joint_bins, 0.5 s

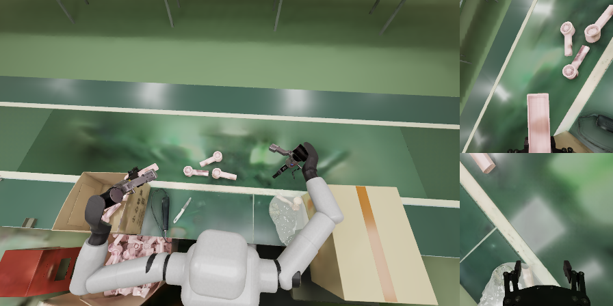R joints 90 43 -105 -55 38 48 73, 505 -305 136, -7 28 -96, 73 -64 -24, 71. L joints -129 108 102 -122 -5 42 -73, 382 428 353, 66 -2 -75, -67 -47 -58, 33. Camera 72 -28 1256, 44 2 -90, 5 -100 0

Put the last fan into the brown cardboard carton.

128 128 128 128 128 128 128 255 162 144 84 141 120 139 136 0
